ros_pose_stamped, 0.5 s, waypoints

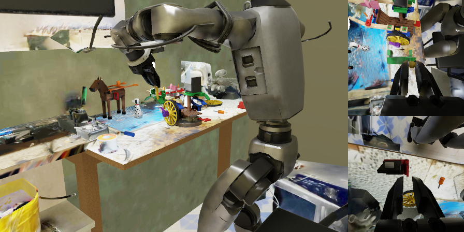R 166 -256 67, 2 4 -100, -18 98 3, 15. L 210 190 156, -8 -58 -81, -100 9 3, 11. Camera -363 749 302, 64 -71 -29, -74 -67 0
right_pose: {position: {x: 0.1658, y: -0.2561, z: 0.0666}, orientation: {x: -0.093, y: 0.996, z: 0.017, w: 0.011}}
right_gripper: {position: 0.0148}
left_pose: {position: {x: 0.2097, y: 0.1898, z: 0.1556}, orientation: {x: 0.645, y: -0.700, z: 0.197, w: 0.237}}
left_gripper: {position: 0.0106}

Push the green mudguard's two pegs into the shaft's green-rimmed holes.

right_pose: {position: {x: 0.1658, y: -0.2560, z: 0.0667}, orientation: {x: -0.092, y: 0.996, z: 0.017, w: 0.011}}
right_gripper: {position: 0.0147}
left_pose: {position: {x: 0.2134, y: 0.1510, z: 0.1555}, orientation: {x: 0.621, y: -0.726, z: 0.182, w: 0.232}}
left_gripper: {position: 0.0000}
